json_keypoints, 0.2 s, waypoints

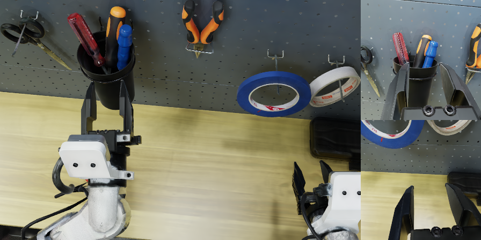R 311 -192 189, 91 16 -38, 17 -99 -1, 40. L 345 129 344, 97 15 17, 14 -99 7, 37. Camera 119 2 826, 37 4 -93, 12 -99 0
{"right": {"points": [202.0, -210.9, 235.0, 306.3, -162.6, 189.4, 316.2, -221.5, 188.8]}, "left": {"points": [228.5, 111.2, 322.9, 349.2, 100.5, 345.8, 341.5, 157.1, 341.7]}}

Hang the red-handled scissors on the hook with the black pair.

{"right": {"points": [202.1, -210.8, 235.1, 306.4, -162.6, 189.5, 316.2, -221.3, 188.8]}, "left": {"points": [201.4, 102.4, 311.0, 324.6, 98.9, 305.1, 312.4, 154.7, 298.1]}}
